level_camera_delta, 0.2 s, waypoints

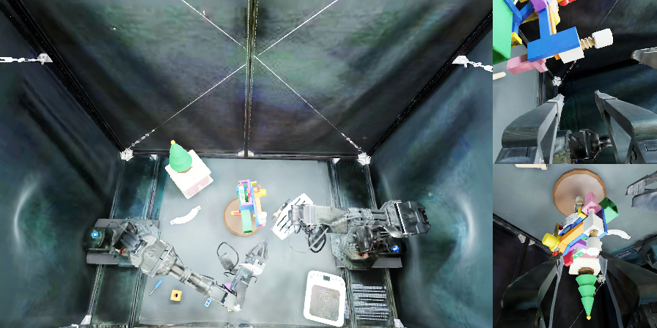R 128 902 250, -22 95 24, -67 3 -74, 36. L 84 998 181, 42 5 91, 26 -96 -7, 32. Camera 1256, 2 90 44, 100 -2 0

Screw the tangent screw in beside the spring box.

R482496503491498492500 L500500500500500500501
